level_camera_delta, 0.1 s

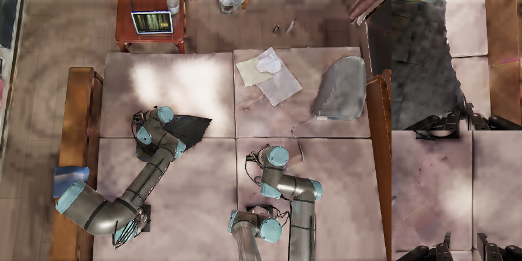R 320 1134 41, 0 100 0, -100 0 0, 40. L -311 1242 259, -61 79 6, -79 -61 8, 12. Camera 1387, 1 99 16, 100 -1 0

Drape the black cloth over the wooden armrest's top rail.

R500500500500500500499 L477489497501499504488
